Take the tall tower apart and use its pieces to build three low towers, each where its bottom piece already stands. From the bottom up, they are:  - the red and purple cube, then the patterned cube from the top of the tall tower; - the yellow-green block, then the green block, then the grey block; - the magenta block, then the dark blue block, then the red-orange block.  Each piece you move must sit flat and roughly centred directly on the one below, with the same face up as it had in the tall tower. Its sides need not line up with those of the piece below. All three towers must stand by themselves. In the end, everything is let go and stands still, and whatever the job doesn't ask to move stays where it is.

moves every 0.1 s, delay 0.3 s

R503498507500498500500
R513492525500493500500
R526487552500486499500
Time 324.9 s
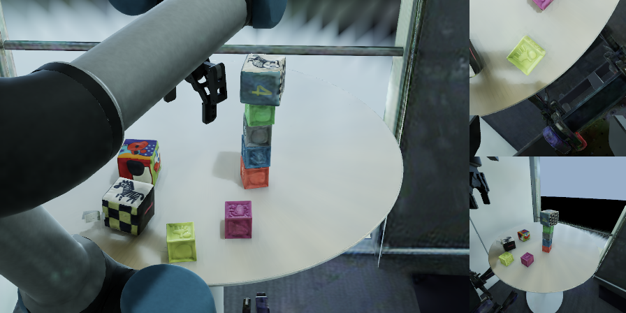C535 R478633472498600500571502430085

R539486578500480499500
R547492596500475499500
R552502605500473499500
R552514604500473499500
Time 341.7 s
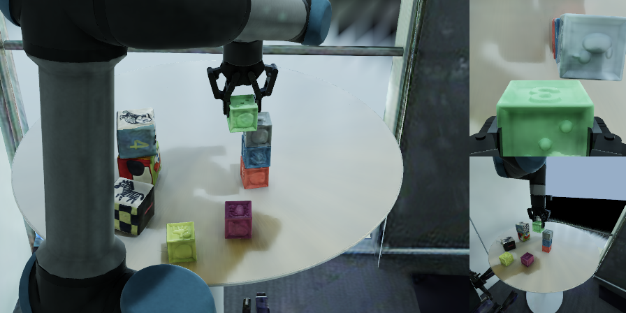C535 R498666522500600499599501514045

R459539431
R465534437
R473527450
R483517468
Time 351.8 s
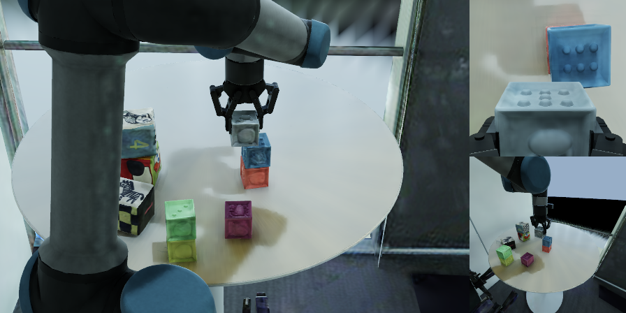C535 R501676527500600499600500510046

R457511423
R473510449
R488506477
R497501495
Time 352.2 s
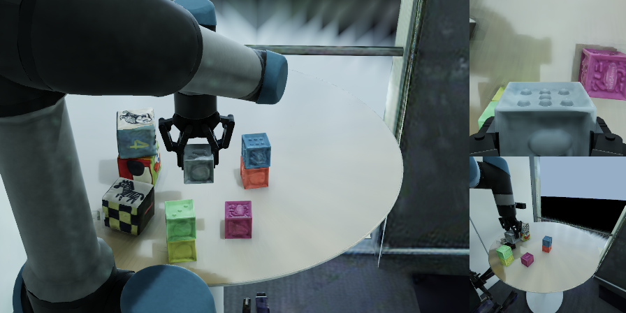C535 R477674490500600499600500510046

hold
hold
hold
R498505500
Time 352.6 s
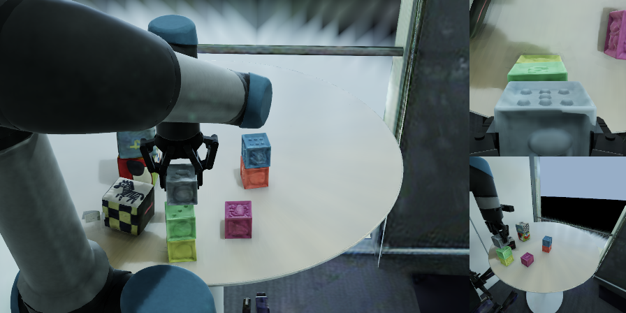C535 R472676481500600500600500510046

R496509499
R496514498
R497515498
R498511499
R499508499
R500506500
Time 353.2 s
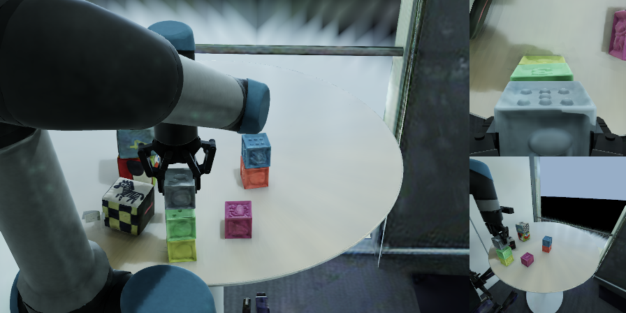C535 R471679480500600500600500510046

R500506500
R500505500
R500504499500500500529
R500503499500500500529
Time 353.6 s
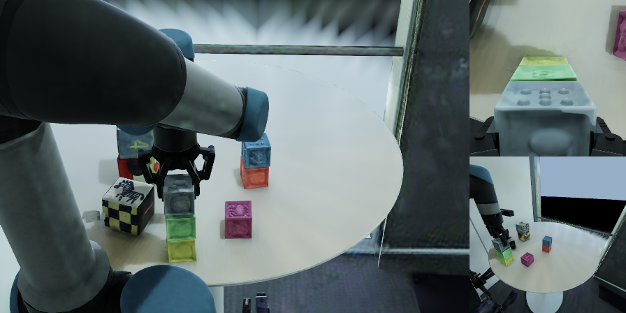C535 R471682480500600500600500510046

R500501499500500500529
R500500499500500501523
R500494499500500501511
R500488500
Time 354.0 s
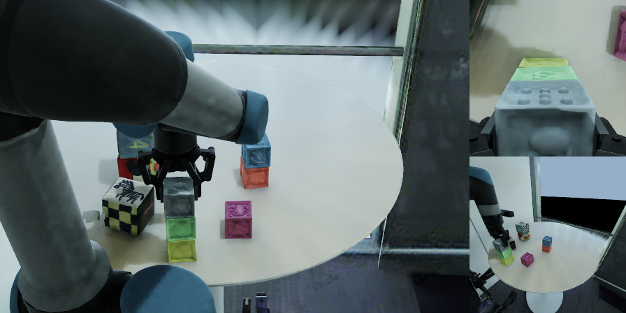C535 R471683480500600500600500510058

R500485500
R501484502
R502484503
R502487504
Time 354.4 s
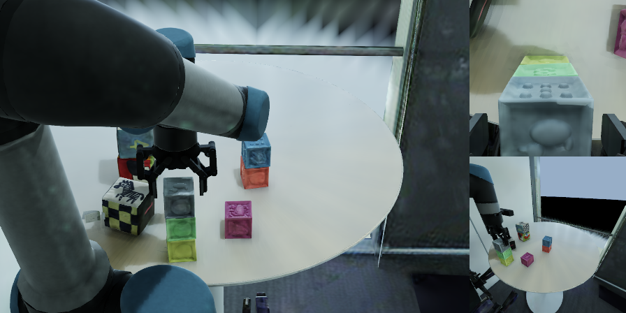C535 R471681480500600500600500510075

R504488506
R505487508
R504489507
R502495504
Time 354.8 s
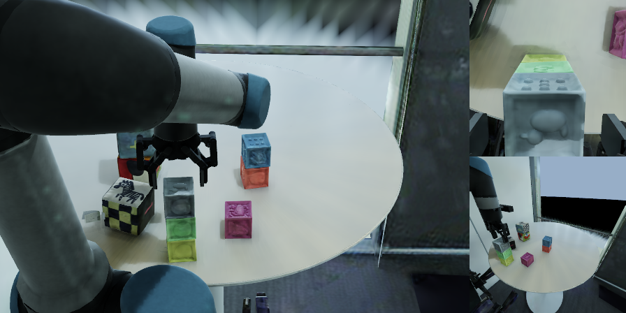C535 R471676480500600500600500510075

R501499501
R501499501
R501498501
hold
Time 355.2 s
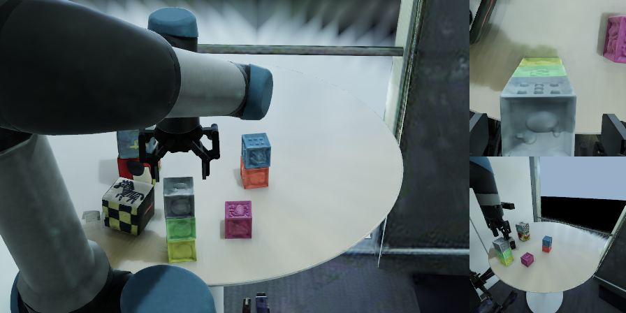C535 R472674482500600500600500510075

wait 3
R503499507
R512498524
R525498548500498500500
R538501569
R548509583500496500500
R555518588500497500500
R556527585500496500500
